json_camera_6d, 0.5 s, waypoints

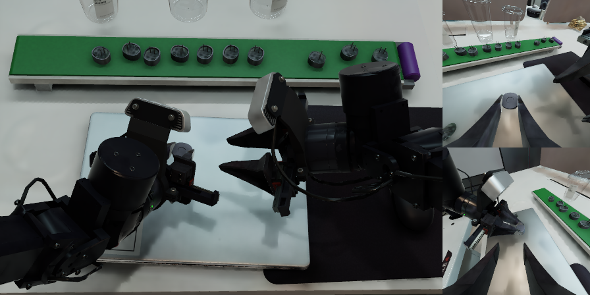R 15 8 674, -91 5 40, 23 -75 62, 43. L -55 7 722, 39 -40 83, 91 29 -28, 27. Camera 724, 5 -48 -87
{"right": {"position": [0.015, 0.008, 0.674], "rotation": [-0.338, -0.657, -0.674, 0.229, -0.752, 0.618], "gripper": 0.043}, "left": {"position": [-0.055, 0.007, 0.722], "rotation": [0.130, -0.868, -0.480, 0.913, 0.293, -0.284], "gripper": 0.027}}

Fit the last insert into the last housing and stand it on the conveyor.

{"right": {"position": [0.009, -0.019, 0.631], "rotation": [0.055, -0.841, -0.539, 0.382, -0.481, 0.790], "gripper": 0.043}, "left": {"position": [-0.046, -0.012, 0.661], "rotation": [-0.719, -0.693, 0.051, 0.437, -0.508, -0.742], "gripper": 0.000}}
